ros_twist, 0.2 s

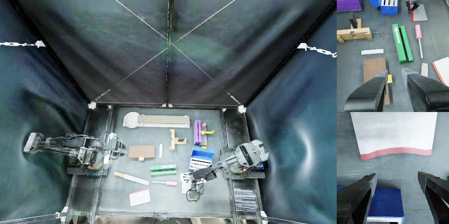R -104 -162 43, 0 1 -100, 4 100 1, 54. L -2 213 306, -1 -78 -63, -100 3 -1, 18. Camera -218 -1 1239, 44 -1 -90, 2 -100 2

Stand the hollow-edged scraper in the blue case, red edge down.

right_twist: {linear: {x: 0.000, y: -0.002, z: -0.029}, angular: {x: -0.06, y: -0.03, z: 0.09}}
right_gripper: {position: 0.055}
left_twist: {linear: {x: 0.000, y: 0.000, z: -0.002}, angular: {x: 0.00, y: 0.00, z: 0.00}}
left_gripper: {position: 0.018}
